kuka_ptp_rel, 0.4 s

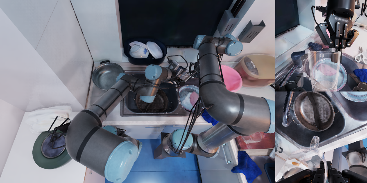R joints -100 -97 -92 -116 120 -164, 380 -284 231, -40 57 -71, -63 -74 -23, 8. L joints -113 -79 -128 -22 65 -162, 368 -210 248, 39 -63 -67, -80 -59 9, 88. Camera -168 42 1004, 48 1 -87, 4 -100 1

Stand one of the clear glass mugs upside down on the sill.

R: GRIP(0.0)
L: PTP_REL {A1 -1.98, A2 -5.28, A3 0.95, A4 5.01, A5 1.33, A6 -1.63}
